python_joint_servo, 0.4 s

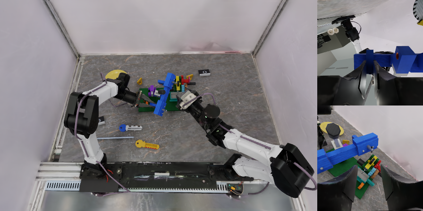R joints 43 63 27 38 9 -27, 298 -74 238, 82 58 3, 51 -74 44, 49. L joints -14 107 69 -43 66 -76, 284 60 155, -17 -90 -40, 87 -33 36, 12. Camera -160 0 962, 48 4 -88, 2 -100 -3
right.servo_j([0.757, 1.107, 0.469, 0.668, 0.153, -0.464])
right.gripper.move(0.049)
left.servo_j([-0.250, 1.874, 1.196, -0.751, 1.144, -1.318])
left.gripper.move(0.012)

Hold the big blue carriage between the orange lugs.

right.servo_j([0.763, 1.107, 0.469, 0.670, 0.162, -0.458])
left.servo_j([-0.250, 1.874, 1.196, -0.758, 1.151, -1.318])
left.gripper.move(0.000)
